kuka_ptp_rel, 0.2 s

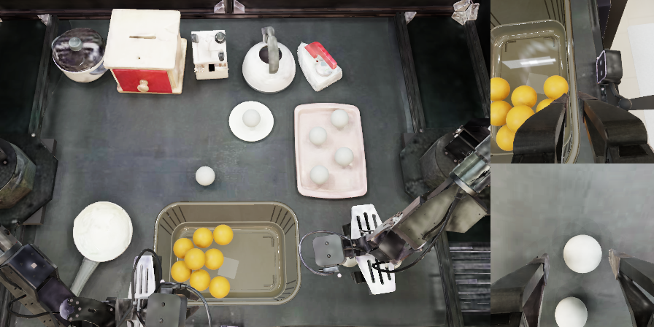R joints 41 -4 44 -9 42 40, -179 -229 45, -3 18 -98, 99 12 -1, 56. L joints -47 11 21 57 43 -83, -258 64 126, 6 -71 -71, -100 1 -9, 7. Camera -294 -12 867, 35 -2 -93, -3 -100 1

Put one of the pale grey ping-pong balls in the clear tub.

R: PTP_REL {A1 -0.24, A2 1.97, A3 0.45, A4 -0.48, A5 -2.33, A6 0.36}
R: GRIP(57.1)
L: GRIP(0.0)
